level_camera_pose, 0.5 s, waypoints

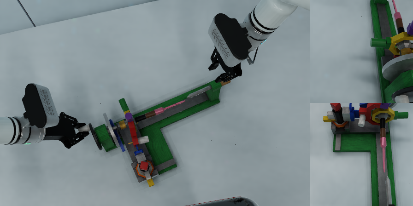R 148 861 320, -29 94 -17, -40 4 91, 28. L -186 965 201, 55 82 16, 40 -9 -91, 17. Camera 1063, 0 96 27, 100 0 0
R537715330471594483460504591028 L454741300555582516540491409017

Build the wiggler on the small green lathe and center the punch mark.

L454737298555582516540491409000
